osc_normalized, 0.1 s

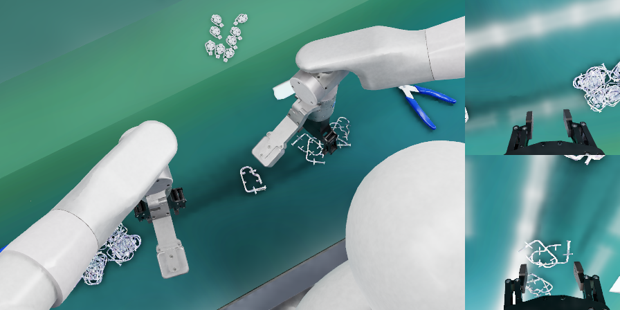R 383 -158 35, -3 -6 -100, 96 27 -5, 62. L 373 172 96, 0 0 -100, 19 98 0, 42. Camera 19 227 1221, 32 -18 -93, -49 -87 0

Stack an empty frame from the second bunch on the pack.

[-0.004, 0.001, -0.004, 0.000, 0.002, -0.005, -0.78, 0.002, 0.017, 0.004, 0.000, 0.000, 0.000, -0.22]
